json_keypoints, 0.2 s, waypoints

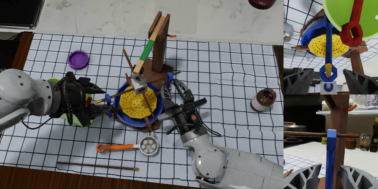R 445 -68 118, 90 43 4, 43 -90 3, 28. L 363 107 167, 35 -61 -71, 89 46 4, 41. Camera 88 -12 806, 42 3 -91, 8 -100 0
{"right": {"points": [337.0, -119.5, 113.2, 435.1, -46.5, 117.2, 455.6, -89.6, 118.5]}, "left": {"points": [321.5, 180.2, 252.3, 390.1, 120.5, 168.3, 336.0, 92.5, 166.1]}}

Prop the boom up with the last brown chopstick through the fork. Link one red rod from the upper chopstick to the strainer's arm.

{"right": {"points": [316.6, -129.0, 112.3, 414.6, -55.9, 116.5, 435.2, -99.4, 117.3]}, "left": {"points": [311.4, 199.8, 272.6, 380.4, 140.2, 188.7, 325.7, 111.9, 186.4]}}
